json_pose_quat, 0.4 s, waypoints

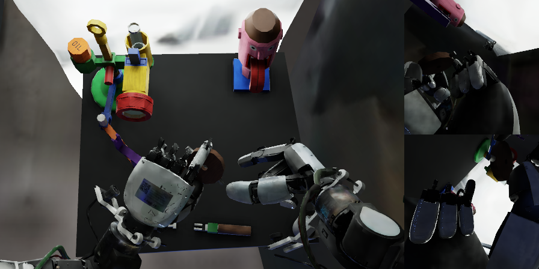R 341 -78 186, 41 91 1, -73 32 61, 64, tips 40 111 64, 43 21 71, 24 70 -1, 38 69 -17, 50 68 -32. L 361 -8 187, 42 -75 -52, 57 -23 79, 63, tips 20 -113 79, 21 -23 80, 20 -72 15, 37 -71 4, 53 -69 -8. Camera 150 -3 854, 37 -2 -93, -3 -100 0
{"right": {"position": [0.341, -0.078, 0.186], "rotation": [0.440, -0.172, 0.683, 0.557], "gripper": 0.064, "thumb": [0.040, 0.111, 0.064], "index": [0.043, 0.021, 0.071], "middle": [0.024, 0.070, -0.001], "ring": [0.038, 0.069, -0.017], "little": [0.050, 0.068, -0.032]}, "left": {"position": [0.361, -0.008, 0.187], "rotation": [0.490, 0.785, 0.379, 0.029], "gripper": 0.063, "thumb": [0.020, -0.113, 0.079], "index": [0.021, -0.023, 0.080], "middle": [0.020, -0.072, 0.015], "ring": [0.037, -0.071, 0.004], "little": [0.053, -0.069, -0.008]}}

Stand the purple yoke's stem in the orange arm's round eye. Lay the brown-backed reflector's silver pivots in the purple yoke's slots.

{"right": {"position": [0.349, -0.059, 0.185], "rotation": [0.434, -0.174, 0.690, 0.553], "gripper": 0.029, "thumb": [0.042, 0.097, 0.062], "index": [0.044, 0.035, 0.068]}, "left": {"rotation": [0.490, 0.784, 0.379, 0.029], "gripper": 0.019, "index": [0.020, -0.023, 0.080]}}
